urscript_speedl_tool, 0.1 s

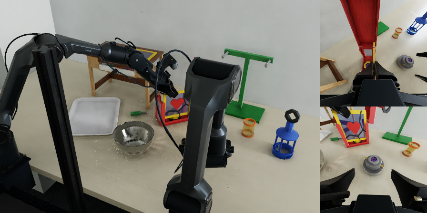R 143 656 778, 4 55 84, 100 1 -5, 99. L 50 569 966, 62 74 26, 36 2 -93, 4. Camera 706, 0 54 84, 100 0 0

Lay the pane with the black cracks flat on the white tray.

speedl(in_tool([0.000, 0.000, 0.000, 0.00, 0.00, 0.00]), a=5) # right
rq_move(1) # right
speedl(in_tool([0.053, -0.003, -0.058, 0.00, 0.00, 0.00]), a=5) # left
rq_move(255) # left
